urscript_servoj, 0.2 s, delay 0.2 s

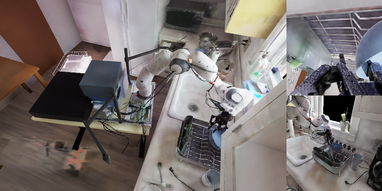R joints -10 31 -8 -92 -35 97 113, 516 -320 153, -51 -50 -70, 82 -52 -23, 33. Camera 93 -809 1097, -8 61 -79, 99 13 0
servoj([-0.1669, 0.5433, -0.1442, -1.6036, -0.6178, 1.6853, 1.9708])
rq_move(158)

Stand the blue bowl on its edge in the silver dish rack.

servoj([-0.1744, 0.5386, -0.1406, -1.6170, -0.6355, 1.7168, 1.9922])
rq_move(255)
